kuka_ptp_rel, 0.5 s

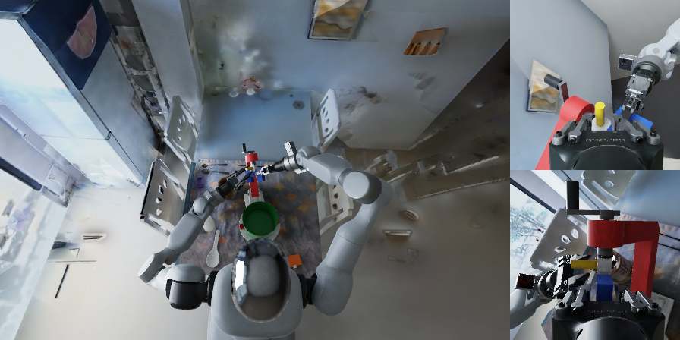R joints 60 72 -125 85 146 -28 -35, 544 7 297, 7 72 -69, 52 -62 -59, 38. L joints 56 -53 -2 -91 -46 -24 30, 556 45 316, 56 -74 37, -79 -61 -3, 29. Camera -87 26 1425, 50 -1 -87, 3 -100 2

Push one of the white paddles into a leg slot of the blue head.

R: PTP_REL {A1 2.99, A2 -2.42, A3 -1.10, A4 0.74, A5 -1.92, A6 -2.04, A7 -1.94}
R: GRIP(38.6)
L: PTP_REL {A1 7.37, A2 6.73, A3 -3.68, A4 -5.62, A5 -3.36, A6 -1.40, A7 -0.01}
L: GRIP(30.3)
